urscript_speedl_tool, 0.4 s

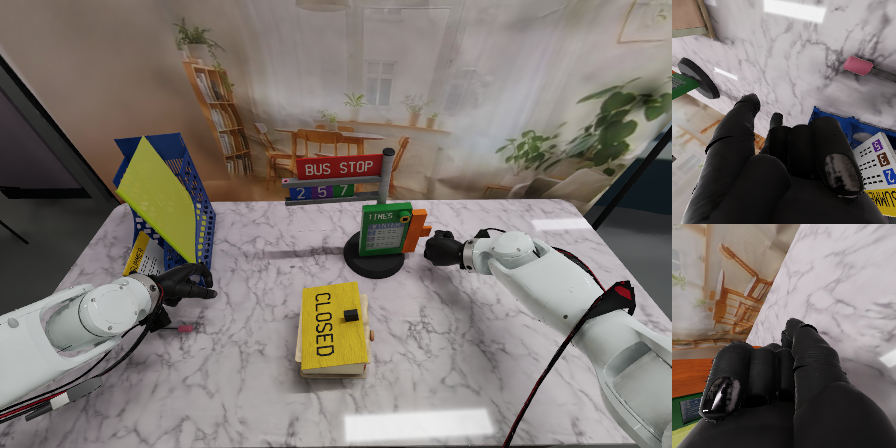R 288 642 527, 25 77 59, 95 -10 -28, 1, tips 27 -132 189, 23 -145 188, -3 -121 122, 12 -123 89, 27 -118 103. L -293 597 350, 76 62 21, -55 43 71, 30, tips -15 116 218, -20 155 201, -22 118 121, -8 119 114, 8 117 107. Camera 704, 0 73 68, 100 0 0

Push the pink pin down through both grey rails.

speedl(in_tool([0.000, 0.000, 0.000, 0.00, 0.00, 0.00]), a=5) # right
rq_move(253) # right
set_thumb([0.000, 0.000, 0.000]) # right
set_index([0.000, 0.000, 0.000]) # right
set_middle([0.000, 0.000, 0.000]) # right
set_ring([0.000, 0.000, 0.000]) # right
set_little([0.000, 0.000, 0.000]) # right
speedl(in_tool([0.020, 0.006, -0.005, -0.04, 0.53, 0.46]), a=5) # left
rq_move(180) # left
set_thumb([0.003, 0.004, -0.001]) # left
set_index([0.002, -0.002, -0.001]) # left
set_middle([0.000, 0.000, 0.000]) # left
set_ring([0.000, 0.000, 0.000]) # left
set_little([0.000, 0.000, 0.000]) # left
